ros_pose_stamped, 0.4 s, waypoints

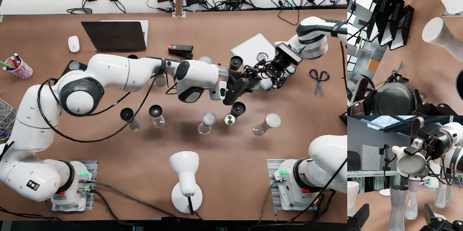R 391 -361 186, -71 71 2, 71 70 8, 89. L 354 -307 254, 6 -89 -45, -45 38 -81, 64. Camera -44 18 1044, 32 2 -95, -1 -100 -2
right_pose: {position: {x: 0.3908, y: -0.3609, z: 0.1860}, orientation: {x: -0.243, y: -0.656, z: -0.300, w: 0.649}}
right_gripper: {position: 0.0888}
left_pose: {position: {x: 0.3537, y: -0.3070, z: 0.2543}, orientation: {x: 0.212, y: -0.826, z: 0.513, w: 0.095}}
left_gripper: {position: 0.0644}

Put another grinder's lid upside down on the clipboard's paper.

right_pose: {position: {x: 0.4068, y: -0.3570, z: 0.2280}, orientation: {x: -0.196, y: -0.579, z: -0.350, w: 0.710}}
right_gripper: {position: 0.0887}
left_pose: {position: {x: 0.3636, y: -0.3191, z: 0.2503}, orientation: {x: 0.098, y: -0.816, z: 0.568, w: 0.049}}
left_gripper: {position: 0.0242}
